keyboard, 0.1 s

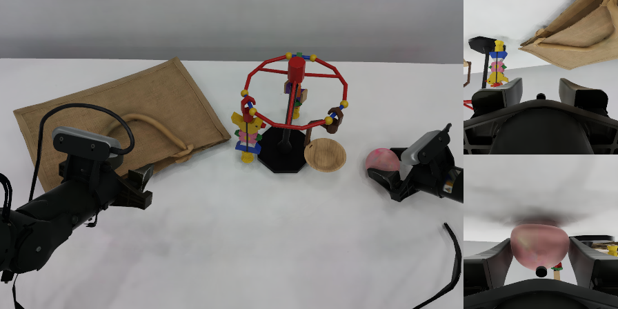R 296 666 403, -56 53 64, -76 -1 -65, 64. L -168 515 313, 33 56 76, -92 1 39, 49. Camera 698, -2 84 54, 100 2 0

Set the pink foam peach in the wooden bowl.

R> x8
